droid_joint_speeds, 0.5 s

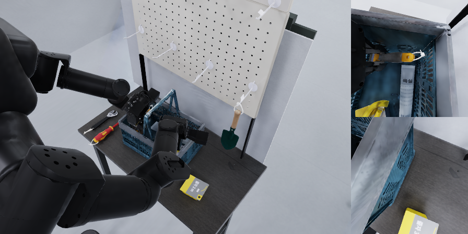R joints -41 -7 64 -48 -135 -10 -63, 498 -58 42, 10 4 -99, -88 -47 -10, 86. L joints -51 18 -84 -58 125 27 70, 465 132 57, 11 25 -96, 23 -95 -22, 20. Camera 3 -508 1013, 49 45 -75, 67 -74 0

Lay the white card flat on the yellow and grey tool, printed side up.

[-0.07, 0.03, 0.18, 0.13, -0.18, 0.00, 0.12, 0.20, -0.01, -0.11, -0.04, 0.24, -0.03, 0.07, -0.15, 1.00]
